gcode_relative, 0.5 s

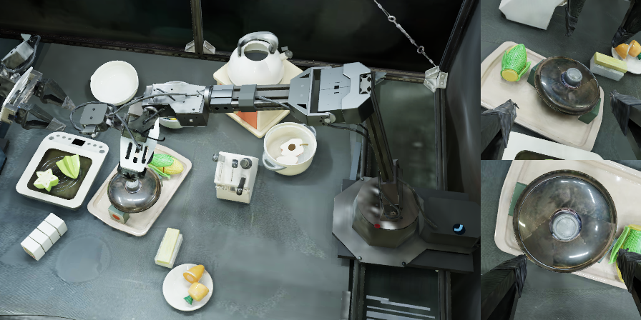R -9 45 147, 0 32 -95, 100 1 0, 62. L 55 195 188, -10 -93 -36, -94 -4 35, 63. Camera -675 -269 1219, 55 8 -83, 15 -99 0

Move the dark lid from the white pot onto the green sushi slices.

T1 G91 G1 X-0.1 Y-0.3 Z1.2 A-0.1 B0.3 C0.0 S63.1
